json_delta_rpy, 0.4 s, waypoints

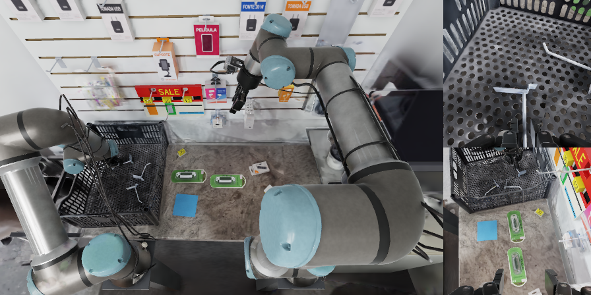R 469 -75 535, 1 32 -95, 98 -18 -5, 52. L 526 524 33, 12 -47 -88, -95 -31 3, 19. Camera -128 -32 1162, 55 0 -83, 0 -100 0

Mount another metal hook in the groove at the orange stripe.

{"right": {"position": {"x": -0.1, "y": 0.1, "z": 0.2}}, "left": {"position": {"x": 0.8, "y": -4.1, "z": -4.0}, "rotation": {"roll": -0.1, "pitch": 0.0, "yaw": 0.0}, "grip": 0.00}}
